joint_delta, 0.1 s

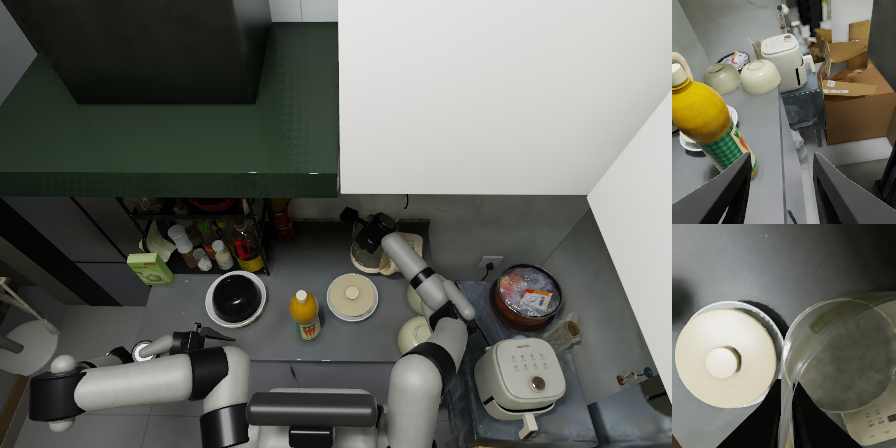R joints -43 24 -37 -90 -11 67 -67, 550 -99 208, 11 30 -95, 86 -51 -6, 7. L joints -6 117 -51 -116 42 -73 -52, 206 243 280, 0 -96 -29, -98 6 -20, 39. Camera -108 -43 1290, 56 2 -83, 1 -100 -2

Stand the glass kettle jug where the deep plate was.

R489500507489497501511493 L500500500500500500500502
